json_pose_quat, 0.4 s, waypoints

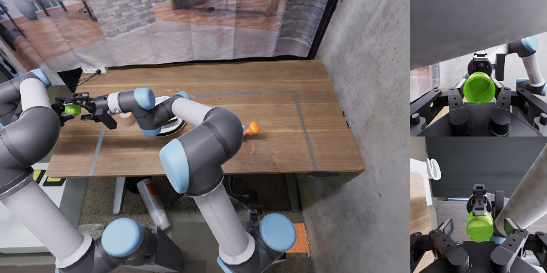R 422 452 339, 0 98 -19, 0 19 98, 85. L 425 462 339, 0 -98 19, -100 0 0, 42. Camera -134 -32 1042, 52 1 -86, -3 -100 -2
{"right": {"position": [0.422, 0.452, 0.339], "rotation": [0.000, 0.001, -0.773, -0.635], "gripper": 0.085}, "left": {"position": [0.425, 0.462, 0.339], "rotation": [0.546, 0.451, -0.449, 0.545], "gripper": 0.042}}

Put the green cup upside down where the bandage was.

{"right": {"position": [0.422, 0.450, 0.341], "rotation": [-0.001, 0.001, -0.772, -0.635], "gripper": 0.081}, "left": {"gripper": 0.002}}
